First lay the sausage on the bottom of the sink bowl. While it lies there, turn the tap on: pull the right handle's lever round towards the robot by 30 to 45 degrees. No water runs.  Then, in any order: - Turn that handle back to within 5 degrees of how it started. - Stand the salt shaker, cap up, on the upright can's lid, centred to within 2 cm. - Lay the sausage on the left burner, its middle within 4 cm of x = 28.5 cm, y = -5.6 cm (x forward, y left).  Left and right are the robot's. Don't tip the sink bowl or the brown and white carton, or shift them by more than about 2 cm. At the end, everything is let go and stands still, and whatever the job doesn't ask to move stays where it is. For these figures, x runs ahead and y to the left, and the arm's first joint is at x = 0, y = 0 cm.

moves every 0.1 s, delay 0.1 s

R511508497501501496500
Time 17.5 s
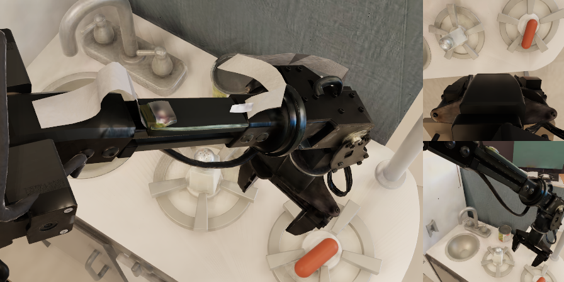C564 R514639300478597494426487566056

R520516495502500492500
R525523492502501490500
R527526489502501490500
R523523490502500492500
R517522491501500495500
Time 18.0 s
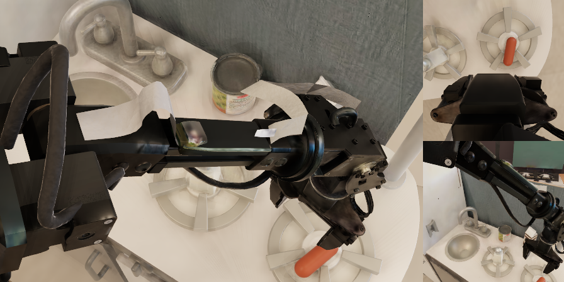C564 R524647298493600500428495569056

R512522493500499497500
R509521494
R507517496499498499500
R504511497
R501510498
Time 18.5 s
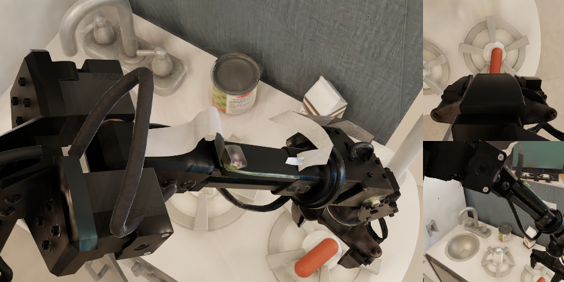C564 R530655296499600501429498570056

R501510498
R501511497
R500511498
R500510498
R500511498
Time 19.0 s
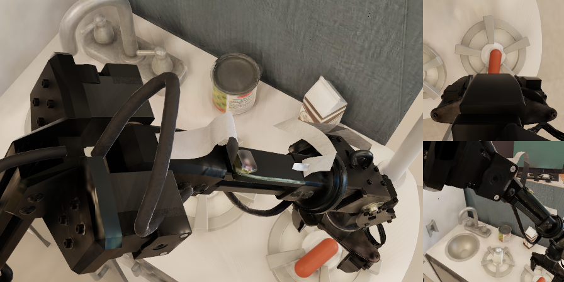C564 R530658295499600501429499570056

R501509498
R500505498
R500503498
R500503498
R500503498
R500503498
R500503498
R500503498
R500503499
R499503498
R500503498
R500503498
R499503499
R499503498
R499513498
R499523499
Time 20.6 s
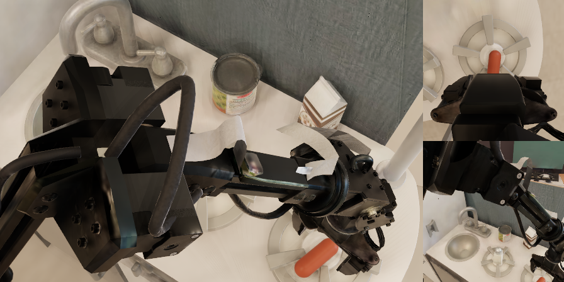C564 R531660295500600501429499570056

R498519499
R498518498
R500517499
R498519498
R499516498
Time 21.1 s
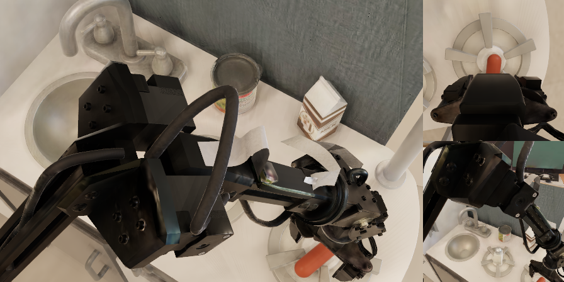C564 R531668295499600500429499570056

R498513499
R498511499
R499511499
R500510500
R499511499
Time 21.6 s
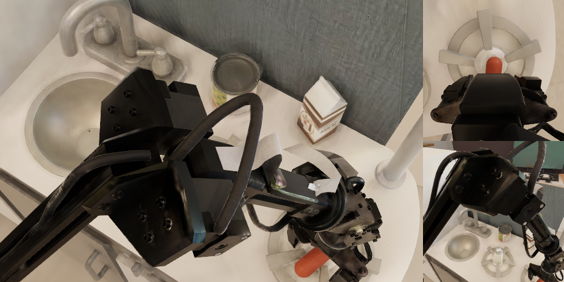C564 R531673295499600500428499570056

R499509499
R498507498500499500460
R499504499500498500460
R498503499499498501460
R498503499499498500477
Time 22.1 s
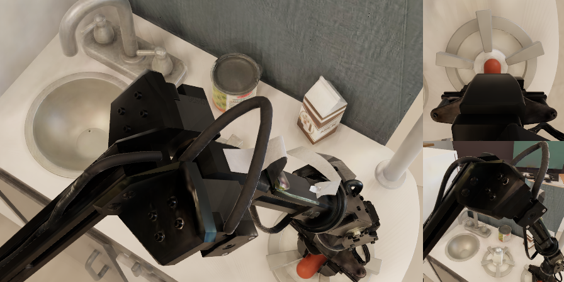C564 R531675296499600500428499570022

R499503497499498500481
R499503497499498500481
R500503498500498500481
R500503498
R499503497
R499503497
R499503497
R499503498
R500503498
R500503498
R500503497
R499503497
R499503498
R499503497
R499503497
R499503497
R500490497500497500490
R500476498500496500490
R498462499500495500490
R498450502501493499490
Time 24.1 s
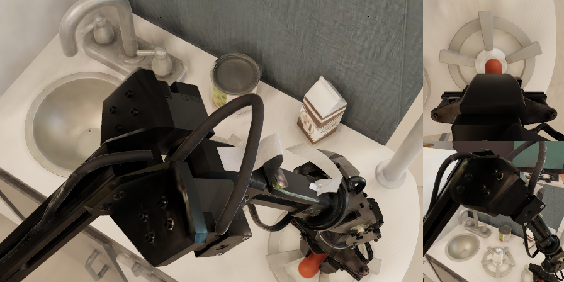C564 R531671295499600501427499568020

R488451508501492498490
R480455514501492498490
R473468517501493499490
R468481522501492499490
R470489519500493500490
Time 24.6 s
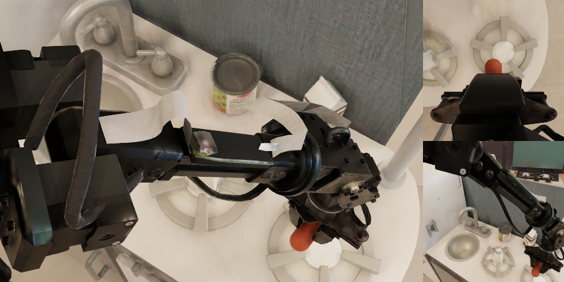C564 R524651299500600502421499561020

R470493520500493499490
R468496521501493499490
R468498520501493499490
R469498520501493499490
R467499521501493499490
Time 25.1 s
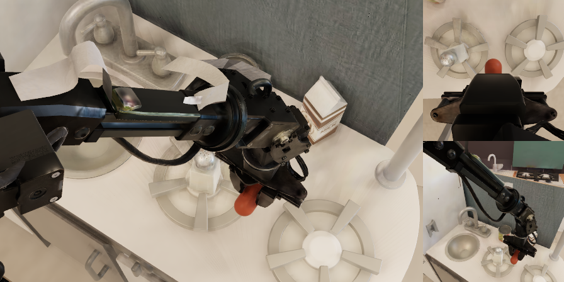C564 R510649308500600502417499555020

R468499520501493499490
R468498521501492499490
R466499520501492499490
R468500519500493499490
R467500519500493500490
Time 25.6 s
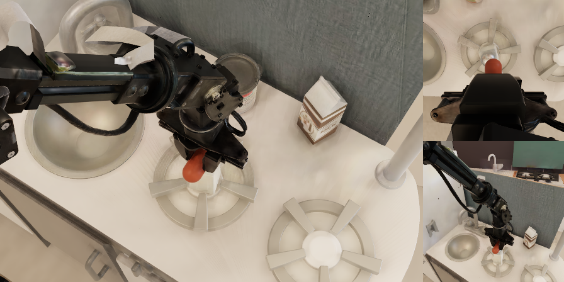C564 R496649317500600502413499549020

R466499521501492500490
R467499519501492499490
R467501518501492499490
R465504518501492499490
R467504517501493499490
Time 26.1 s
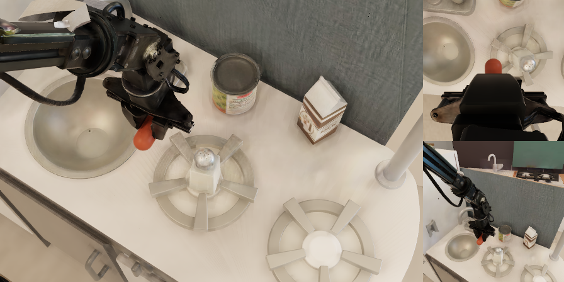C564 R482649327501600504410499544020

R466509515500492500490
R466513516500492500490
R469515513500493500490
R471523510499493500490
R474529508499493500490
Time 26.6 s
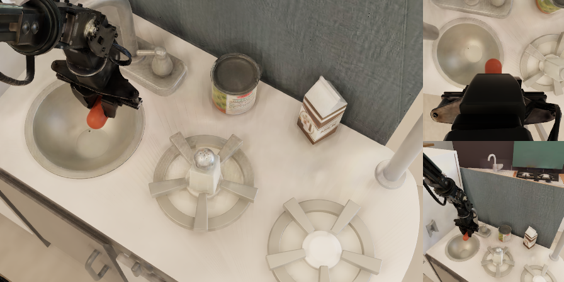C564 R468653335501600506408498538020

R477529506499493500490
R480530505499493500490
R482534504499493500490
R484533502499494500490
R489532501499496500490
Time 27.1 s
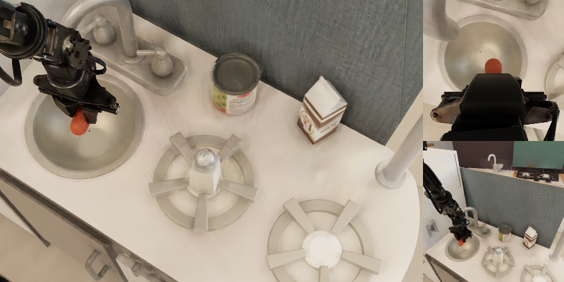C564 R460667339501600507404499530020

R492529501499497500490
R494525501
R495520500
R496515500
R496513499
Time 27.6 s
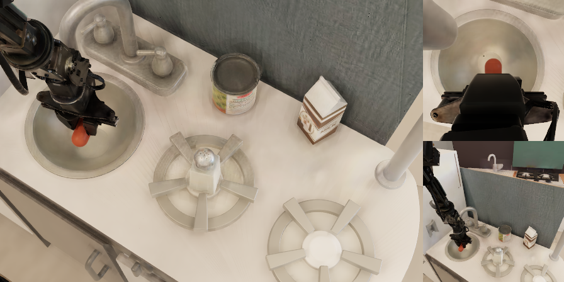C564 R458678340501600507404499528020

R496511500
R497511499
R497510499
R497510500
R497510500
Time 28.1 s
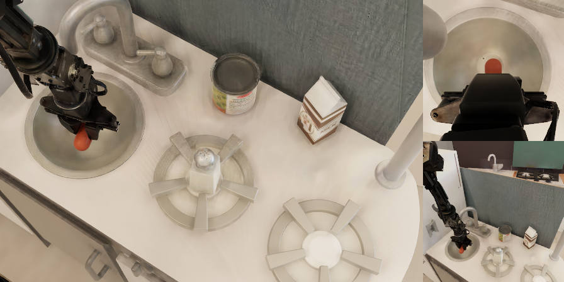C564 R458682341501600506404499529020

R497508500
R497505499
R497503499
R497502498
R497502499
R497503498
R497502499
R497502499
R497502498
R497502498
R497502499
R497502498
R497502498
R497502499
R497503498
R497509499
R496513500
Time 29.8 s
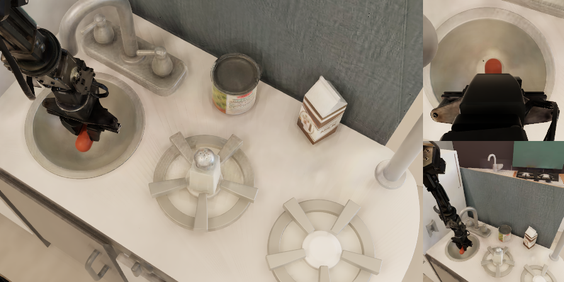C564 R458684341501600507404499530020

R496515499
R495511499
R496510499
R496509500
R496510499
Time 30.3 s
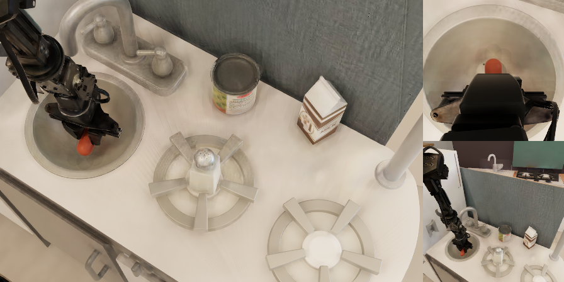C564 R457689342501600507405499530020

R496510499
R497509500
R497506499499498500521
R497503498499498500521
R497502498500498500517
